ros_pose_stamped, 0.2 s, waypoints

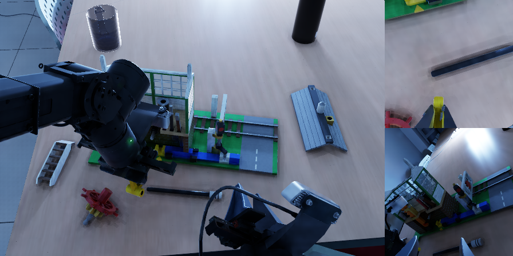R 248 -64 148, 99 10 -10, 1 -76 -65, 34. L 350 100 65, 16 -21 -96, -47 -88 11, 7. Camera -55 22 601, 70 -2 -72, -3 -100 0
right_pose: {position: {x: 0.2483, y: -0.0644, z: 0.1483}, orientation: {x: -0.709, y: 0.222, z: -0.616, w: 0.262}}
right_gripper: {position: 0.0344}
left_pose: {position: {x: 0.3499, y: 0.1002, z: 0.0646}, orientation: {x: 0.963, y: -0.233, z: 0.103, w: 0.084}}
left_gripper: {position: 0.0074}

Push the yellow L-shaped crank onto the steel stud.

right_pose: {position: {x: 0.2483, y: -0.0631, z: 0.1481}, orientation: {x: -0.710, y: 0.216, z: -0.617, w: 0.261}}
right_gripper: {position: 0.0336}
left_pose: {position: {x: 0.3438, y: 0.0815, z: 0.0763}, orientation: {x: 0.974, y: -0.148, z: 0.103, w: 0.135}}
left_gripper: {position: 0.0000}
